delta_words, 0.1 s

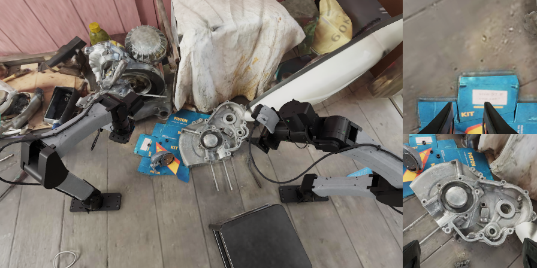R 184 634 329, -59 69 42, 46 -14 88, 85. L -307 811 378, -18 98 3, 23 2 97, 26. Camera 936, 1 90 44, 100 -1 0

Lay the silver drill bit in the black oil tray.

R right 0 tipaway 0 close 1 L left 89 up 16 near 28 tipnear 1 ccw 6 open 1
